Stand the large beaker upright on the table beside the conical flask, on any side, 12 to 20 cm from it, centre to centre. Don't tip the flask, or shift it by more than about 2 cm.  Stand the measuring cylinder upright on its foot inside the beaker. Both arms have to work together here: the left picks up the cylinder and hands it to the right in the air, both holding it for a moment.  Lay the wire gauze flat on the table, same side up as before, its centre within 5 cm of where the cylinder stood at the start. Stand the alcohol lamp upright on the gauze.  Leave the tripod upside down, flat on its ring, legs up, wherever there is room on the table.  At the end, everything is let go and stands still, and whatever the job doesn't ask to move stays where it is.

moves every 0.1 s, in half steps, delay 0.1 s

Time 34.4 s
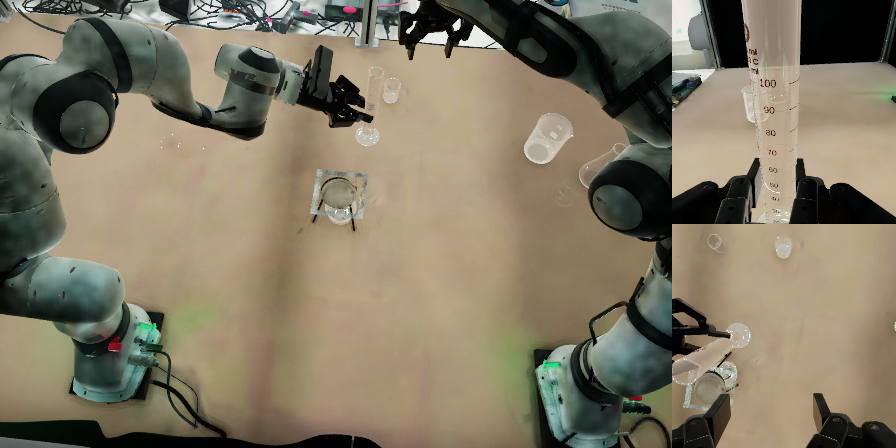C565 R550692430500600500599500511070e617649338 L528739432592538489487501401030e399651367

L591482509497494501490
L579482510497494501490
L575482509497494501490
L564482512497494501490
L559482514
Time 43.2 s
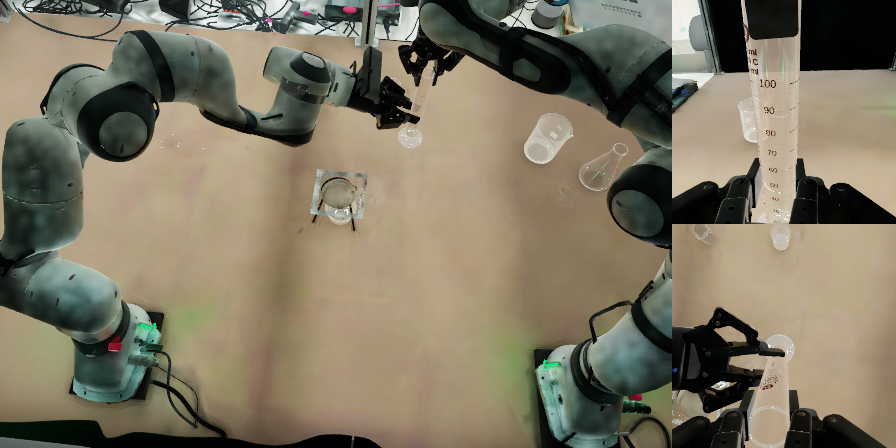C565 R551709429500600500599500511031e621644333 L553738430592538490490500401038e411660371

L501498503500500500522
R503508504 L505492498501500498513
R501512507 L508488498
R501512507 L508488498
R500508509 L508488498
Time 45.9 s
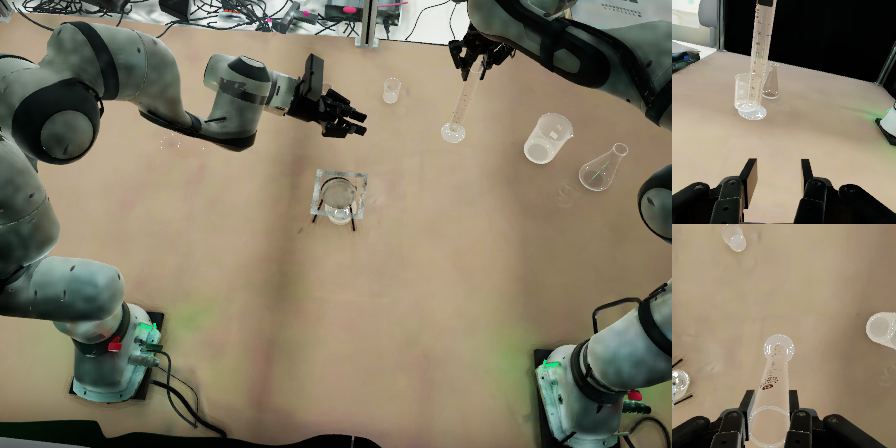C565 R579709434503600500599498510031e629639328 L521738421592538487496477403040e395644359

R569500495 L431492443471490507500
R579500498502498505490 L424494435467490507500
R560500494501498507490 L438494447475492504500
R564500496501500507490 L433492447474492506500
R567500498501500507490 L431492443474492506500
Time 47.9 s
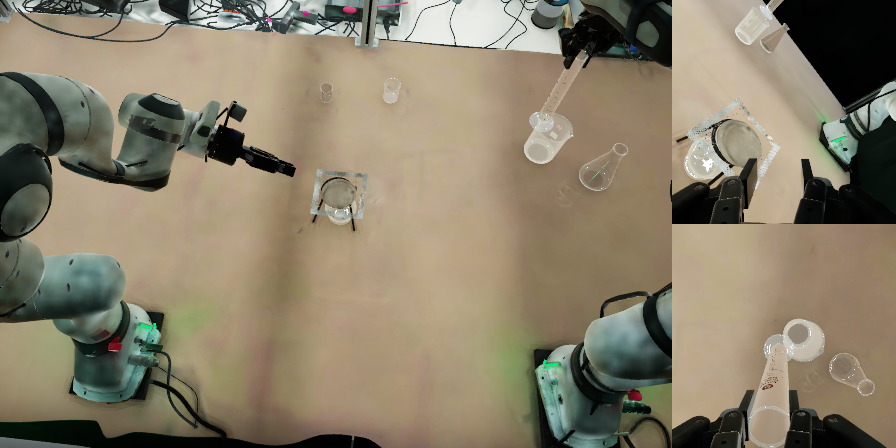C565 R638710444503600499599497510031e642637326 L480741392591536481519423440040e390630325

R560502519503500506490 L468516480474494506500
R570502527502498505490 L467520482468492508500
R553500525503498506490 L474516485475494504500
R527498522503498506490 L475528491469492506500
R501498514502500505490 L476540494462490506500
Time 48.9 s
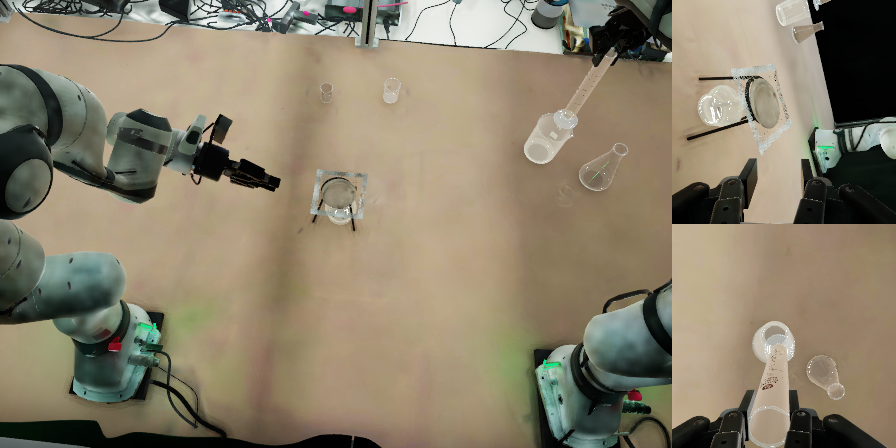C565 R652711446503600499599498510031e644638328 L472751389592535481529408474040e388631331

R484496505502500505490 L493528508481496505500
R484496505502500505490 L494526511481496505500
R484496505502500505490 L494526511481498505500
R484496505502500505490 L494526511483498506500
R484496505502500505490 L493526512484498505500
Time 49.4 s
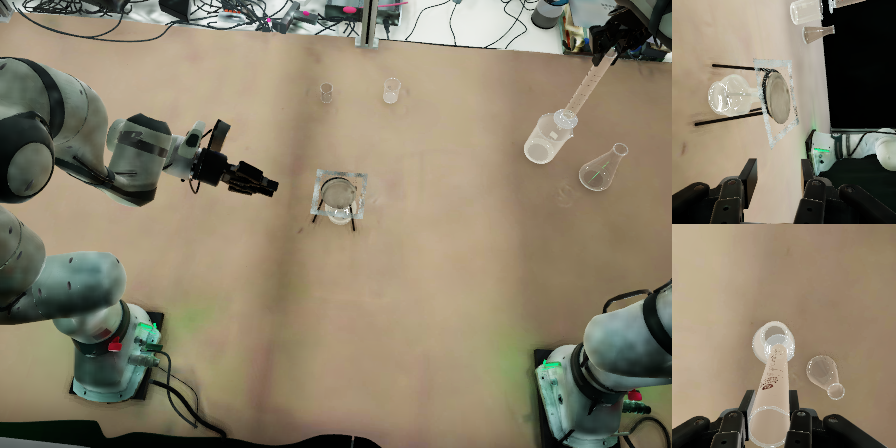C565 R652711446502600499599498510031e644638329 L471755388592534481531406486040e387632337

R485496506 L495522513486498504500
R491498504 L498516512491500504500
R495498504 L500512512494502503500
L500508512
L501506510
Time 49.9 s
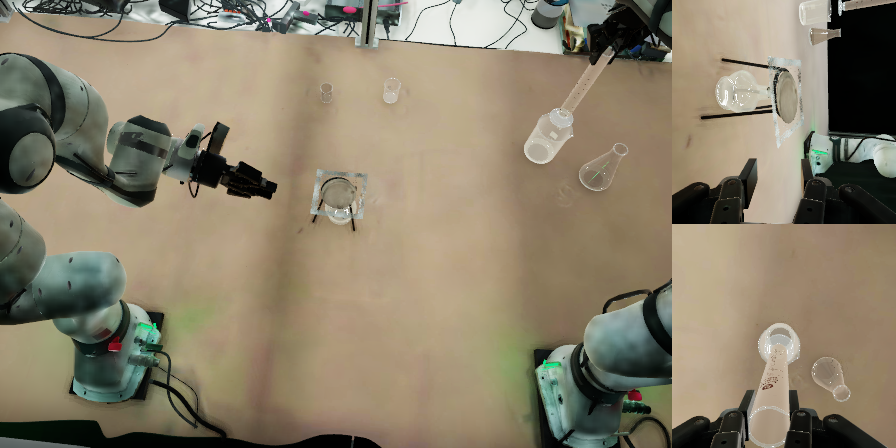C565 R650711447500600500599500510031e644638329 L470757389592533481532406492040e386633340

L501506510
L501506510
L501508510
L501508510
L501506510
L501506507
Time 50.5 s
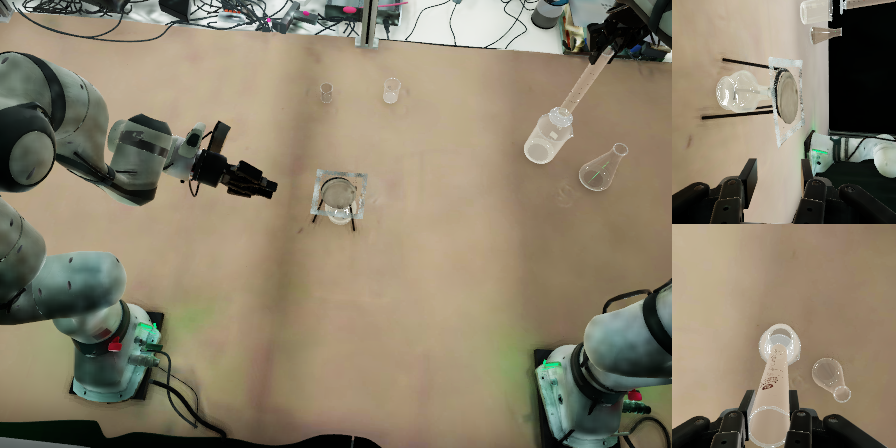C565 R650711447500600500599500510031e644638329 L470757389592534480533406492040e386633340

L499506506
L499506506
L499506506
L499504506
L499504506
L499504506
L500504504
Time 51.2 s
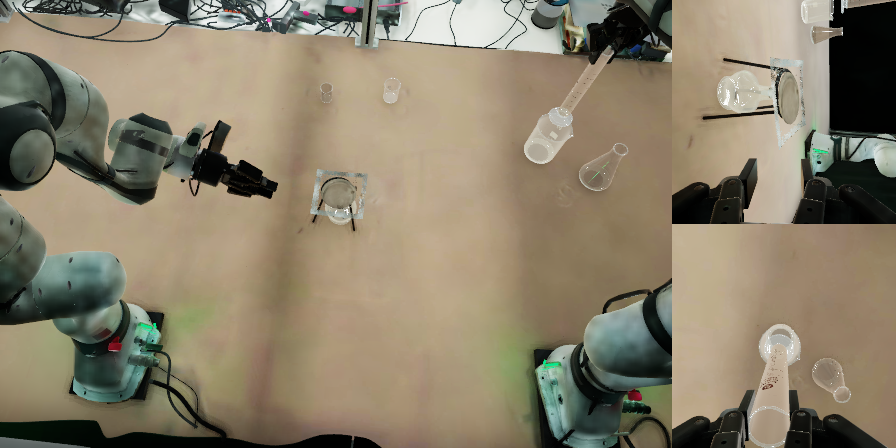C565 R650711447500600500599500510031e644638329 L470757389592534480533406492040e386634341

L500504504
L500504504
L500502504
L501502503
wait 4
R500514496
R501530494
R499548493
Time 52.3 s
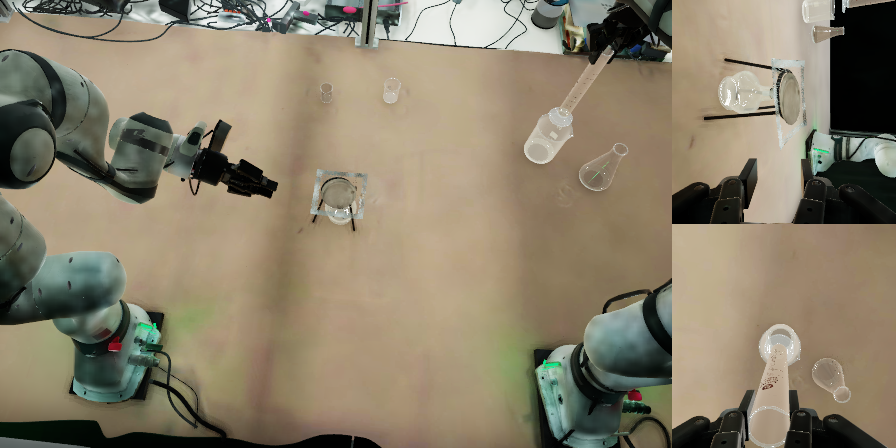C565 R650711447500600500599500510031e644638329 L470758390592534479533406493040e385634341

R499562493
R499570493
R499574493
R499574493
R500574491
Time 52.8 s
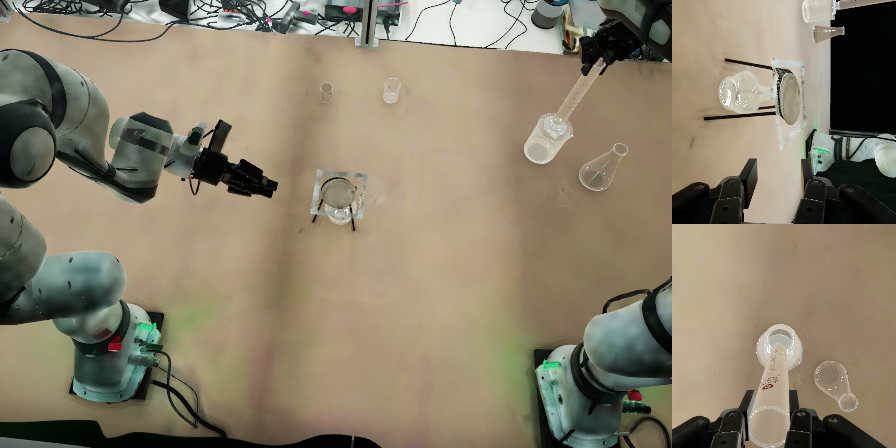C565 R650721447500600499599500510031e644639330 L470758390592534479533406493040e385634342

R500572491
R500572491
R500570491
R499572490
R499568490
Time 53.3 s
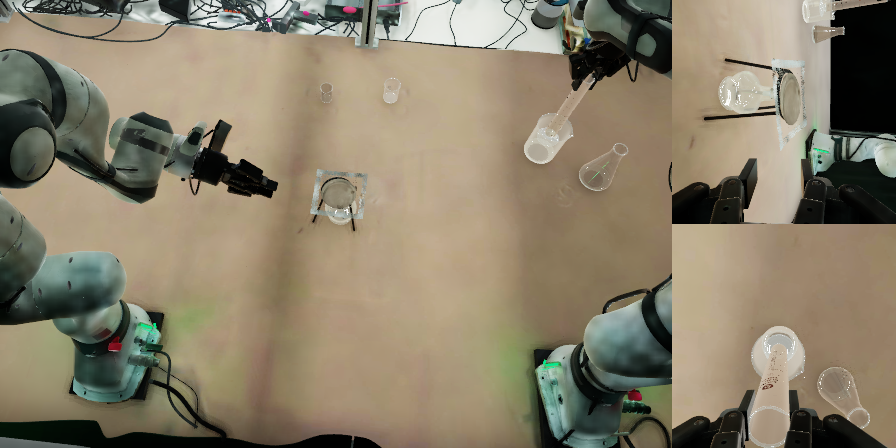C565 R650735447500600499599500510031e644640332 L470758390592534479533406493040e385634342

R499562490
R498546492
R499538493
R499532493
R498528492
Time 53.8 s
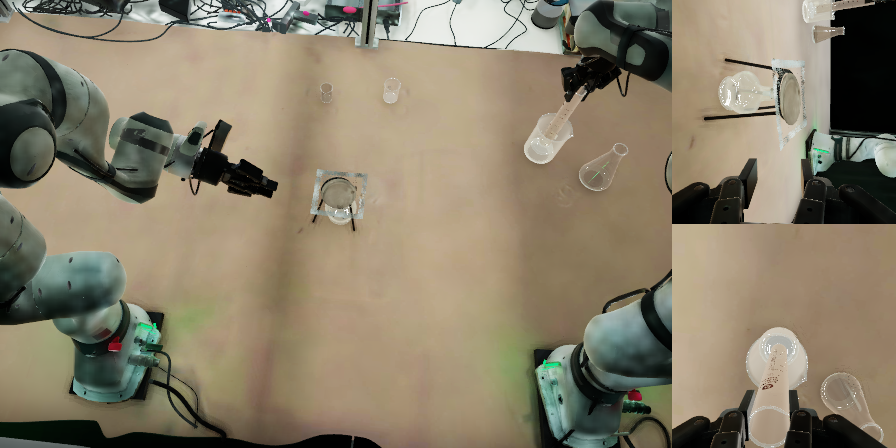C565 R650743447500600499599500510031e644641334 L470758390592534479533406493040e385634342

R498522492
R498520492
R498522492
R498524492
R498526492
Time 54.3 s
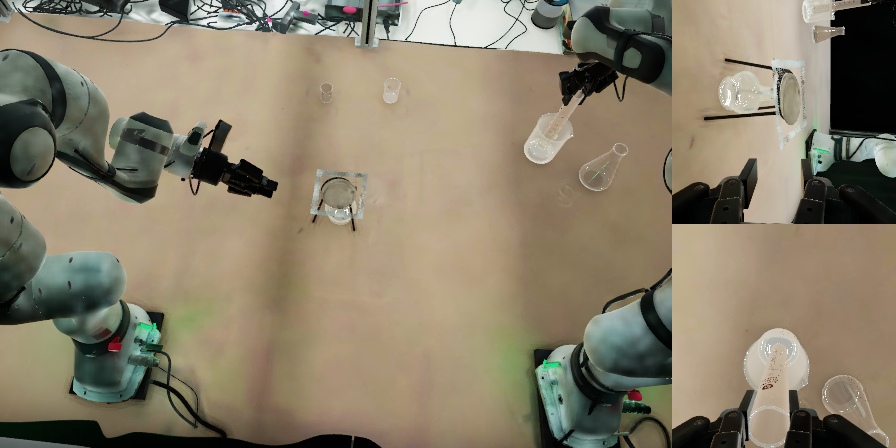C565 R650747447500600499599500510031e644642335 L470758390592534479533406493040e385634342

R498522492
R498516492
R498510492
R498506492
R498506492
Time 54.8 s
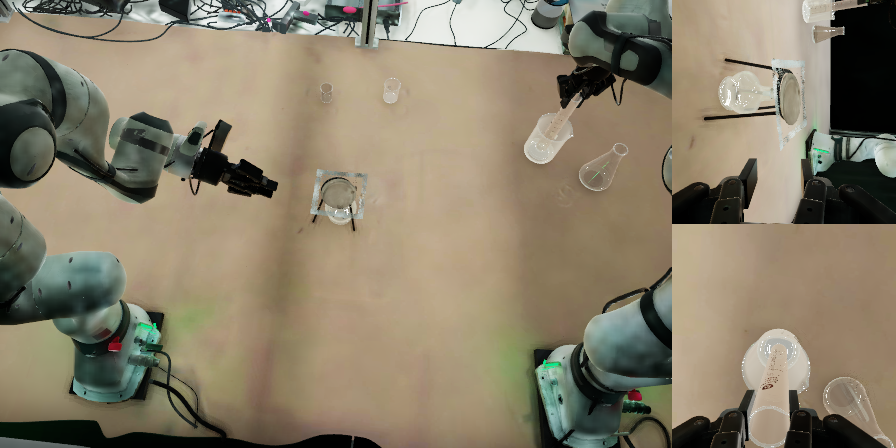C565 R650749447500600499599500510031e644642335 L470758390592534479533406493040e385634342

R498506492
R498506492
R498506492
R498506495
R498506495
R497506496
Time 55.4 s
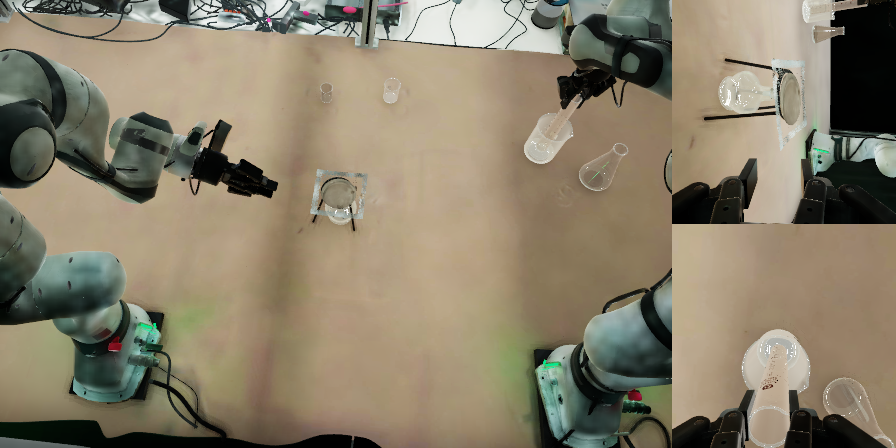C565 R650749447500600501599500510031e644641334 L470758390592534479533406493040e385634342

R497506496
R497506496
R499506497
R499506497497500501530 L510510499499500490506
R499506497497500501530 L518520496495500479506
R499506497497500501530 L532534495493500464505
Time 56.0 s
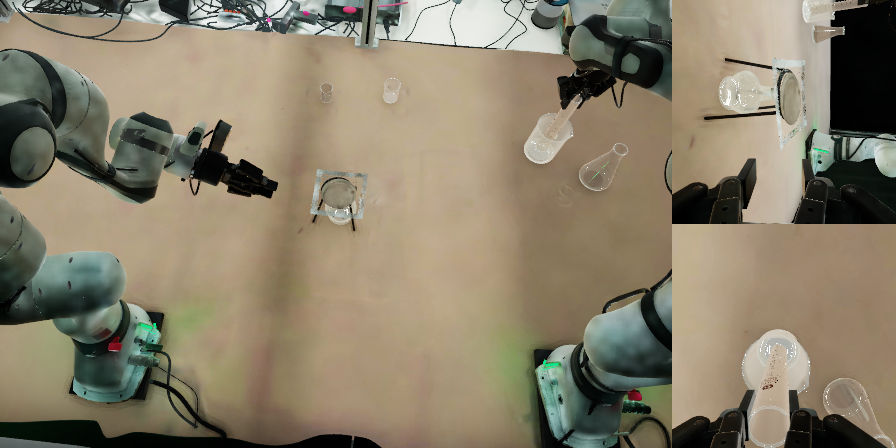C565 R650749446500600501599500510038e644641334 L470759389592533479533406493046e384636346

R498502499497498501523 L543544496491498450500
R500468504500498500514 L548546504490494444500
R499436506500500500505 L548548513492492445500
R494408503500498500500 L545536518494492458500
R489388496499496502500 L544522520497490469500
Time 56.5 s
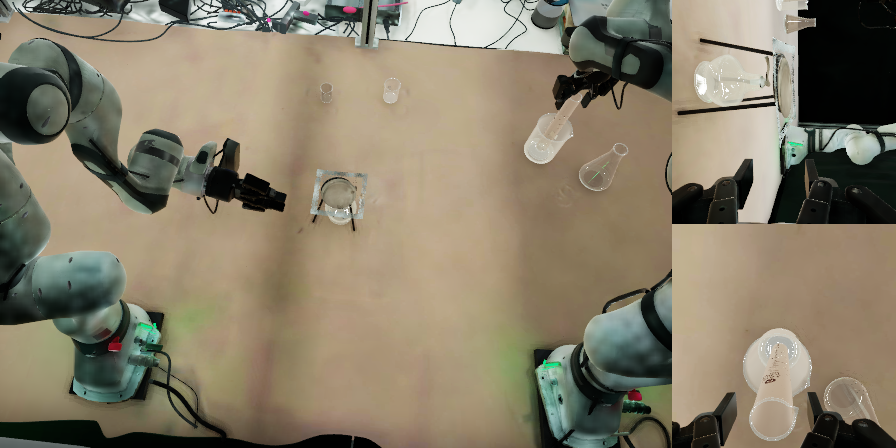C565 R650748446500600502599500511061e644641333 L477765385596512475512401499047e381645364

R483380489498492504500 L542510519499492477500
R461404476502482508480 L545498514502492485500
R440430464507472513480 L551494507504494489500
R445458463505474512482 L544492504505494491500
R437478454507472513492 L546494500506496494500
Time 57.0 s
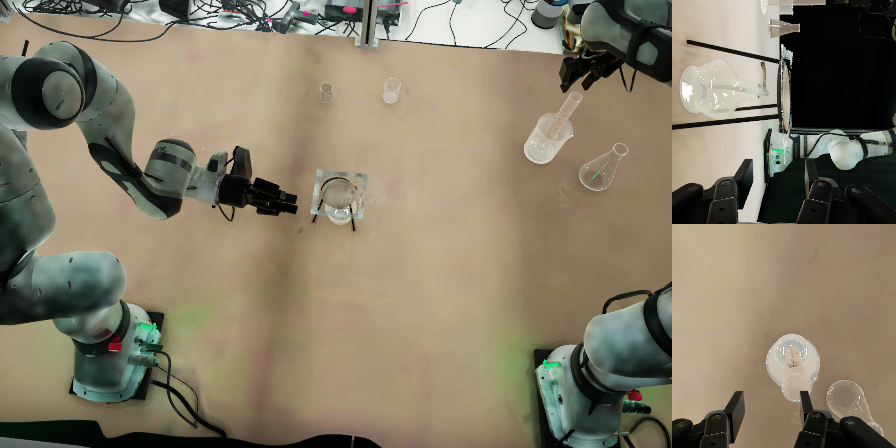C565 R643732445495600506598504520045e644637326 L484768386597502477502400502047e380655375

R432488453513468514500 L546500500505496496500
R446492461512474511500 L537502502506494497500
R440492455514470512500 L542506503505494498500
R432490453516468513500 L545508502505494498500
R445488463512474511500 L537508502504494497500
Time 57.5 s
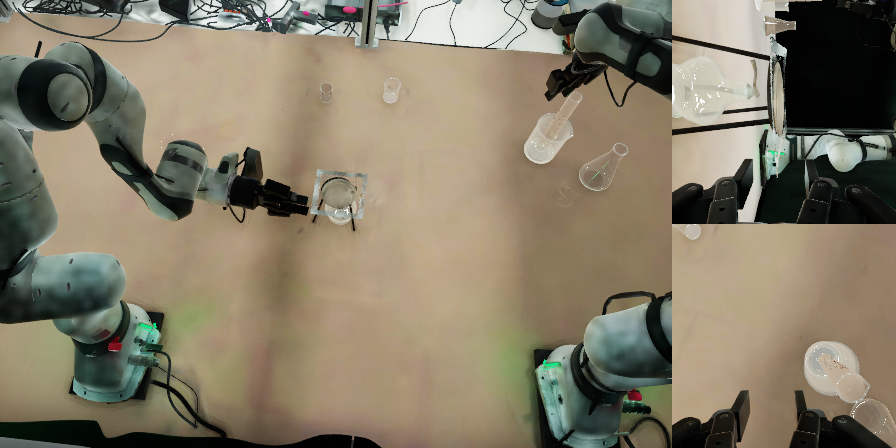C565 R631731439485598511592510538041e643634317 L490767384597501476501400502047e382656375

R438488459514470512500 L528508504504496497500
R432486458516466513500 L517508507505494498500
R445486467515472510500 L510508510505494498500
R438486463515470510500 L508506511505494498500
R430486461517468514500 L509504509505494498500
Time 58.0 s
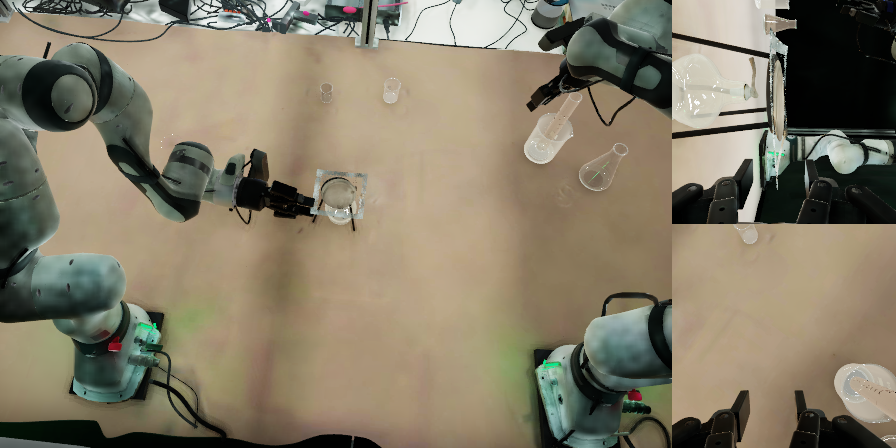C565 R619732432473595515581514557041e641631309 L493767384597501476501400502047e384656376

R440486467514472512500 L507504508505494498500
R435486464516470513500 L507504508504494497500
R428486460517466514500 L507504508504494497500
R440484469514472512500 L507504508504494497500
R434486466516470513500 L507504508505494498500
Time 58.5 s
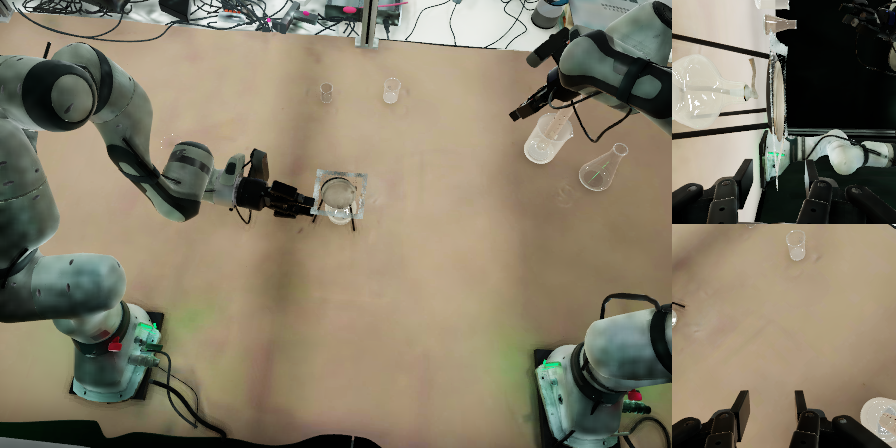C565 R607732427462591517569515571041e641630304 L493767384597501476501400502047e384656376

R426484464517466514500 L507504508505494498500
R439484471515472510500 L506504506504496497500
R432484467517470511500 L507504504
R424482465517466514500 L505504503
R436482471516472513500 L504504505
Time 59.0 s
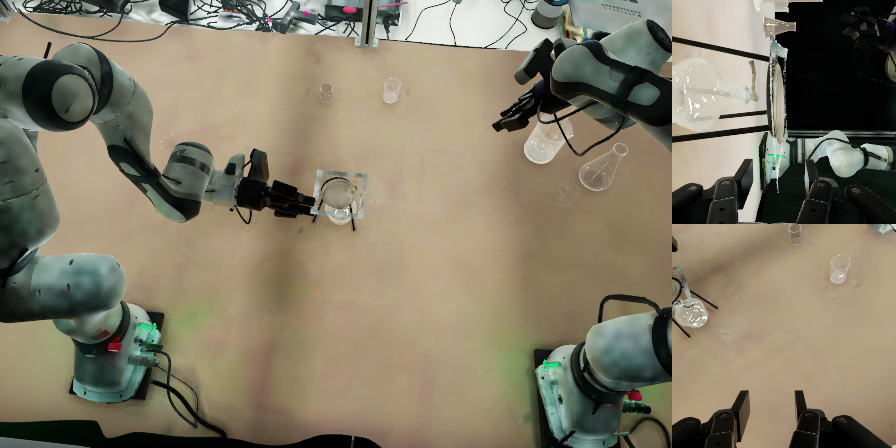C565 R594732420451585517552513585041e641630300 L494767384597501477501400502047e384657376

R430482470517468514500 L504504505
R424482467519464515500 L506502506
R437482474516470513500 L504502505
R433482472516470513500 L504502505
R435480473516472513500 L504502505
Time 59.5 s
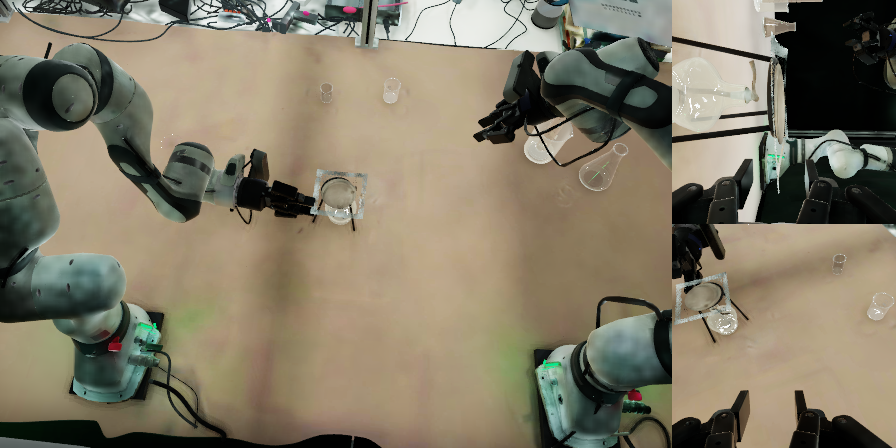C565 R584732414442580514536509593041e640630298 L494767384597500477501400502047e384657377

R432478474516472513500 L504502505
R449478481510478510500 L504502505
R454478484509480509500 L504502505
R459478487509482509500 L504502502
R458478486509482509500
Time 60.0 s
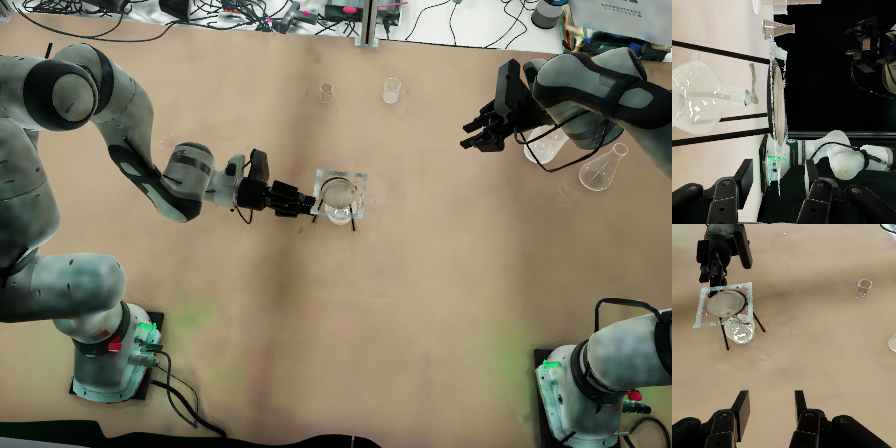C565 R576733410436576512523504597041e640630298 L494767385598500478500400501047e384657377

R460478485507482508500
R462478486505484507500
R464478487504486509500
R464478487504486509500
R464478487502486508500
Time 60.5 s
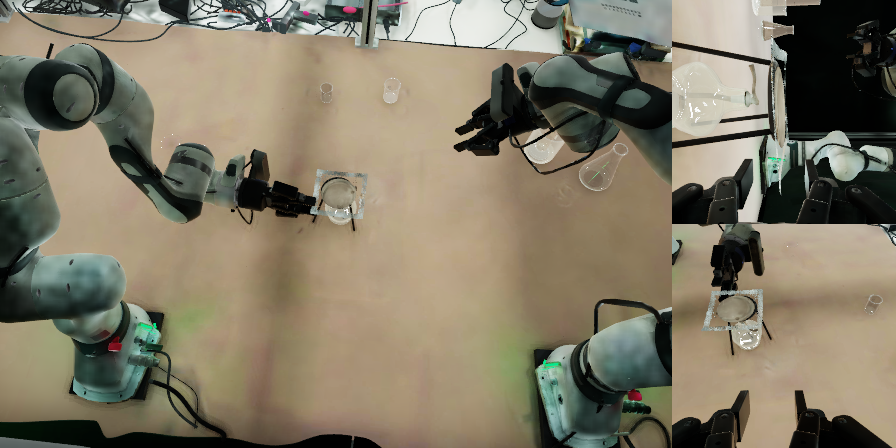C565 R572732408433573511517501599041e640630298 L494768385598500479500400500047e384658377

R467478489502486508500
R473478492501488507500
R476478494499490506500
R480478496499492506500
R480478496499492506500
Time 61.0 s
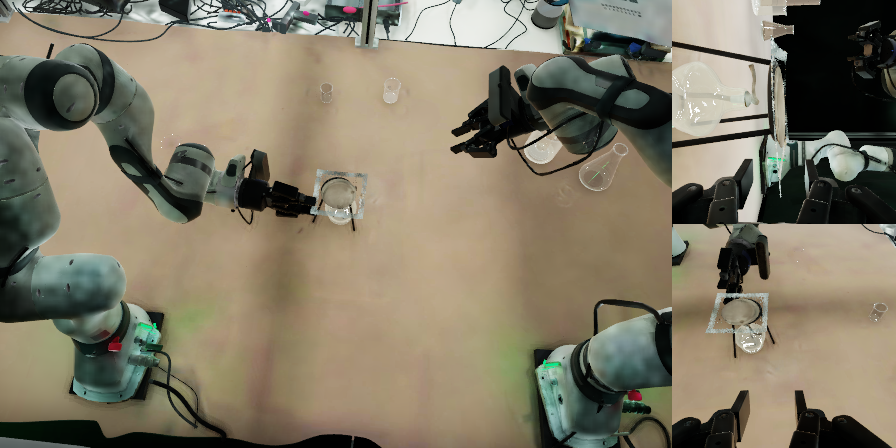C565 R570732407432572510513499599041e640630298 L494768385598500479500400500047e384658377

R480478496499492506500
R480480496497492505500
R480480496497492505500
R480480496497492505500
R480480496497492505500
R480480496497492505500
R480480496498492504500
R483478502500494504500
R488482505
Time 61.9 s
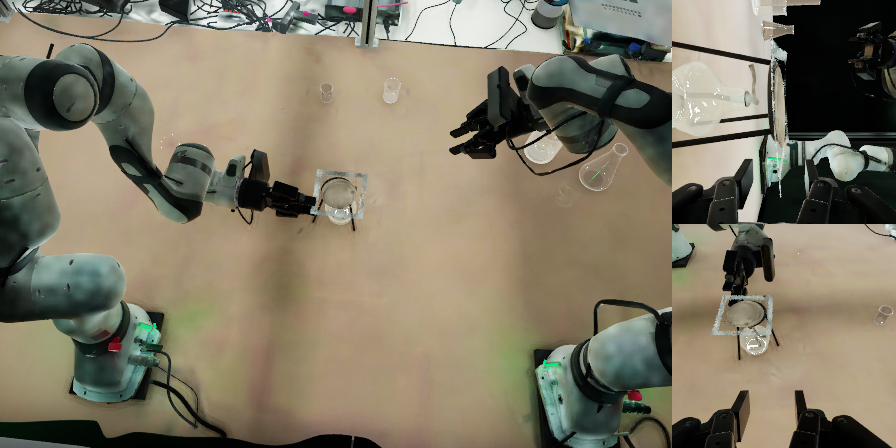C565 R569732406431572508512500599041e640630298 L494768385598500479500400500047e384658377

R490484506
R491486504
R491486504
R491486504
R491486504
R491486504
R493488505
R495492504
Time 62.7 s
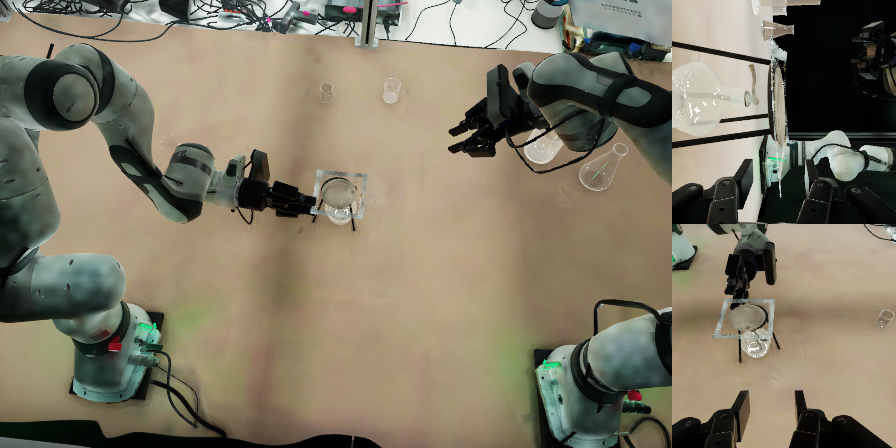C565 R568730406430571508510500599041e640630298 L494768385598500479500400500047e384658377

R498498504
hold
hold
hold
L500500500500500500460
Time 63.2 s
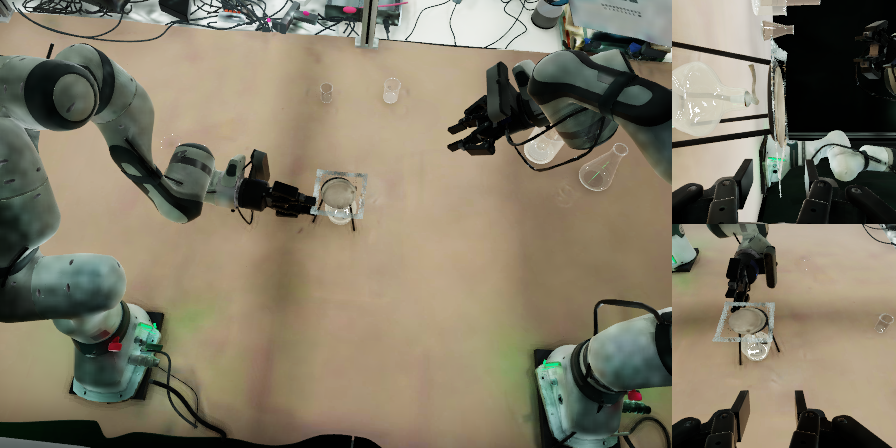C565 R567729407430571507510500600041e640630298 L494768385598500479500400500047e384658377

L500500500500500500460
L500500500500500500460
L500500500500500500466
L500500500500500500476
L500500500500500500486
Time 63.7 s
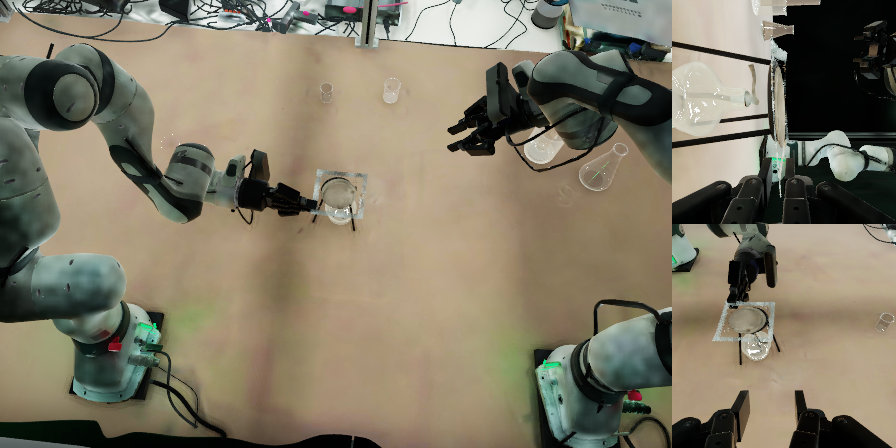C565 R567730407430571507510500600041e640630298 L494768385598500479500400500010e384657377

L500500500500500500495
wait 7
L500476500
L500454500
L495430502
L488412500
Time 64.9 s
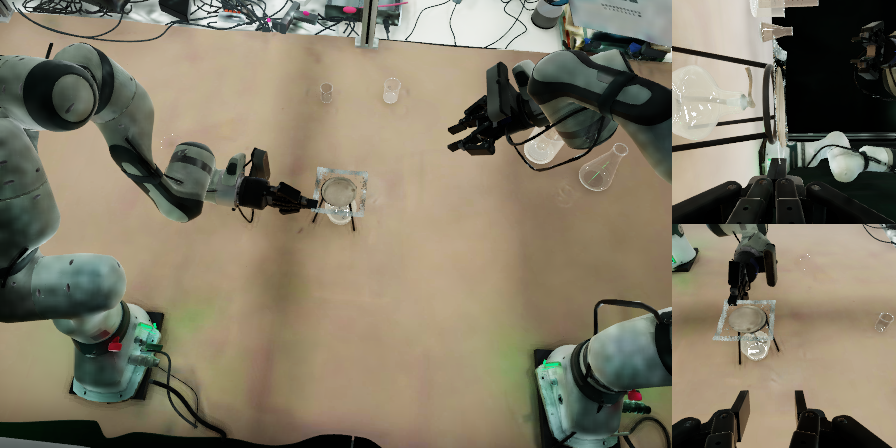C565 R567730407430571507510500599041e640630298 L495765386598500479500400499002e384655375

L457422511
L429440525
L421460527
L410476530
L405486532494502499498
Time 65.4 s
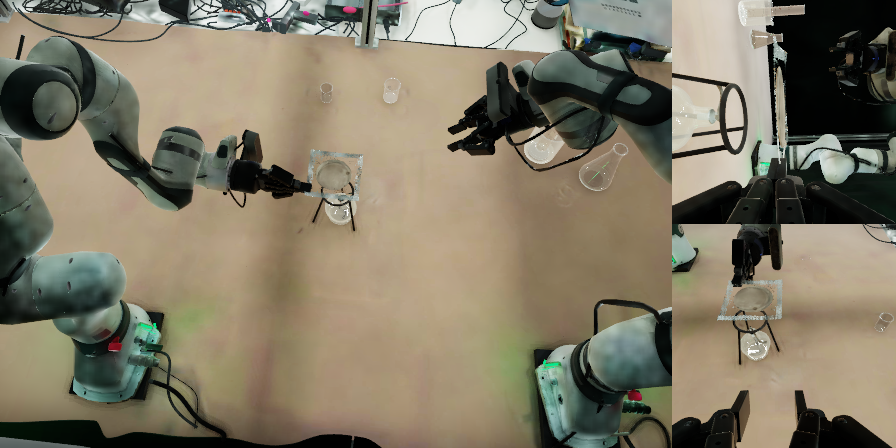C565 R567730407430571507510500599041e640630298 L488755392598501480500400497002e382648367

L401490534494504499498
L422492525494504499498
L424492529494504499498
L424490534494504499498
L416490540494506499498
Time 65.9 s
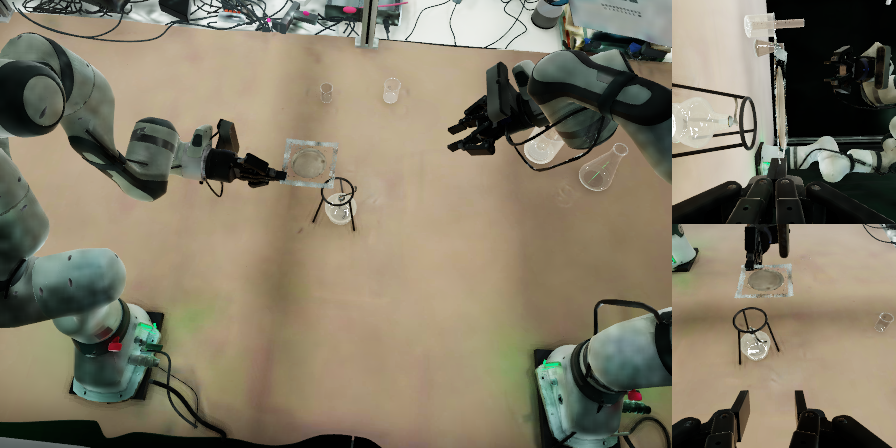C565 R567730407430571507510500599041e640630298 L474755399598501481501400498002e376647366

L430490532494504499498
L426494535496504500498
L423498535495504502498
L416502540494504503498
L430500532495504502498
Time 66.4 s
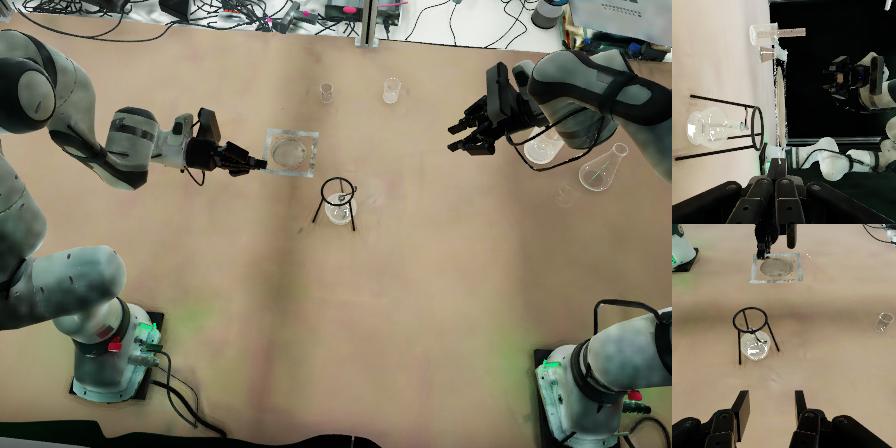C565 R567730407430571507510500599041e640630298 L463755406598503481502400497002e372647366

L426506535495504504498
L424514534494504506498
L417520539495502509498
L431516530494502506498
L429522534495502509498
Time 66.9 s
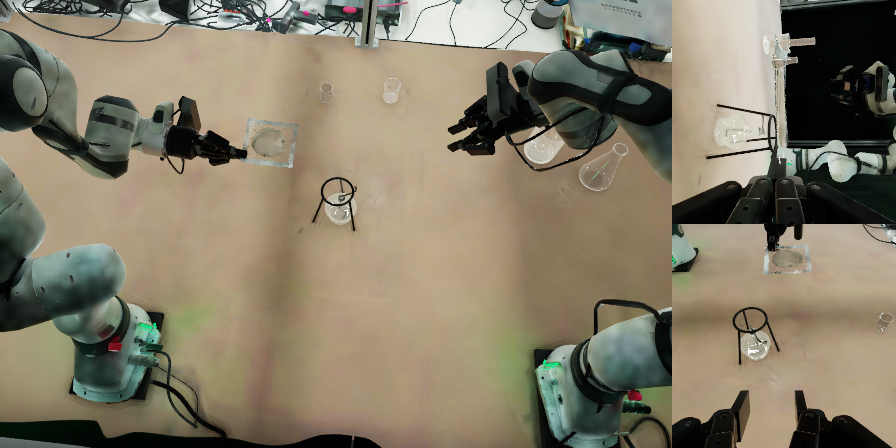C565 R567730407430571507510500599041e640630298 L449757415598509483509400495002e369648366

L426528535494502511498
L419536540494500515498
L431534533493500512498
L429538534495500513498
L425542536495500513498
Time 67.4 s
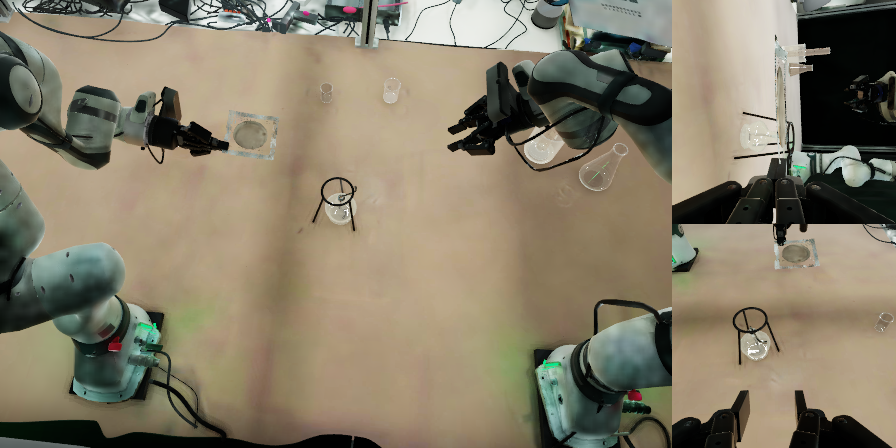C565 R567730407430571507510500599041e640630298 L438760422597517485516401495002e366648366

L417546543496500516498
L429540534493500512498
L426542535493500512498
L423546535494500515498
L416550540495500518498
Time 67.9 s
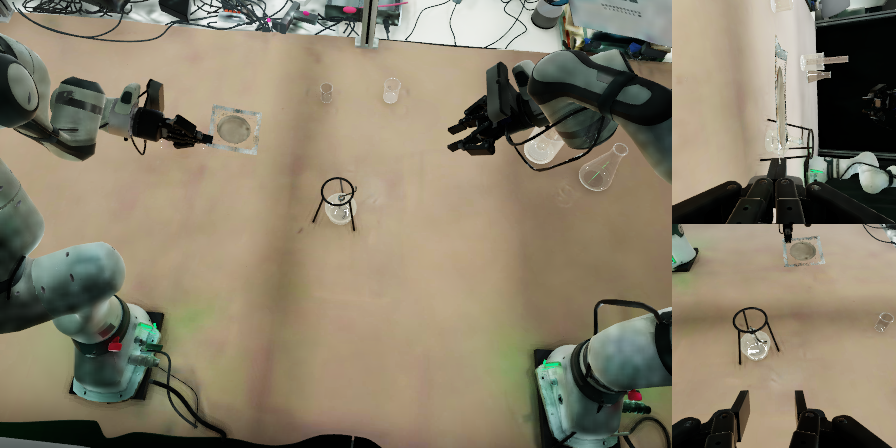C565 R567730407430571507510500599041e640630298 L427764429596525487524403494002e364649367

L430544532495500513498
L426544535495498513498
L422548537494498515498
L413552541493498517498
L429544529493500512498
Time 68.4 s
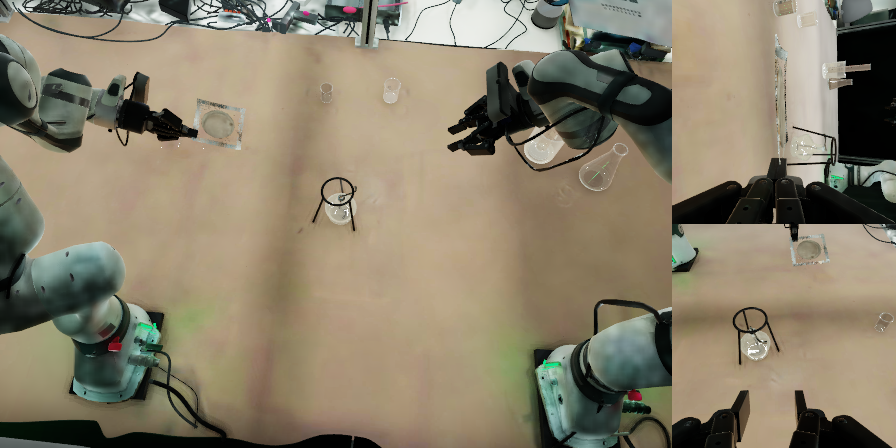C565 R567730407430571507510500599041e640630298 L416769437593535490534406493002e362651368

L428552531493500512498
L426560530493500512498
L434566525493500512498
L445568517492500510498
L461570508493500505498
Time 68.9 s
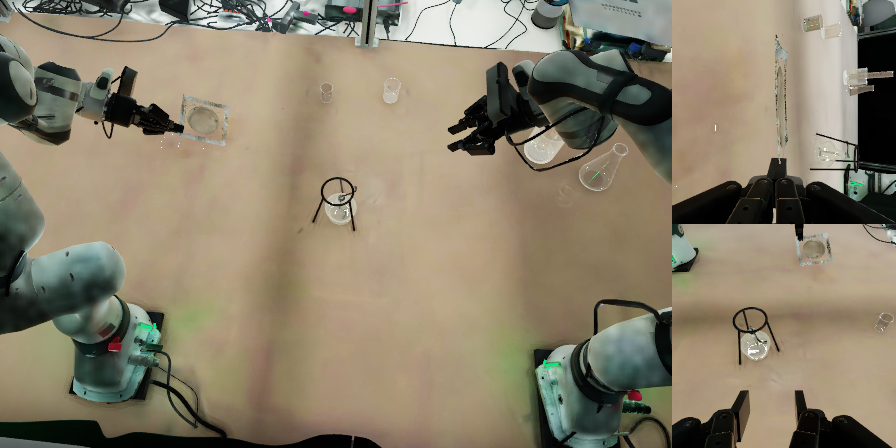C565 R567730407430571507510500599041e640630298 L405775444590543492542410492002e360654371

L471570502492500502498
L477570496493502501498
L481568494493502501498
L481556494495504502498
L482544492
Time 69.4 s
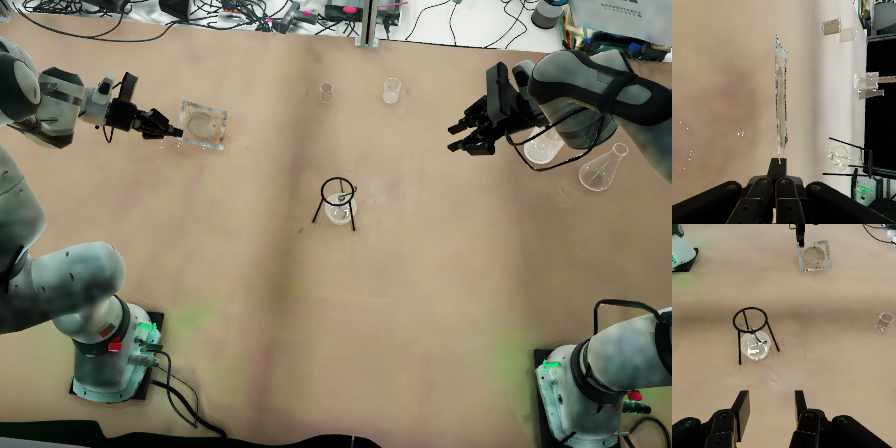C565 R567730407430571507510500599041e640630298 L403782445590544492544410495002e358659375

L482532492
L482526490
L485534490499504511533
L486542488499504522533
L483548486500504537530
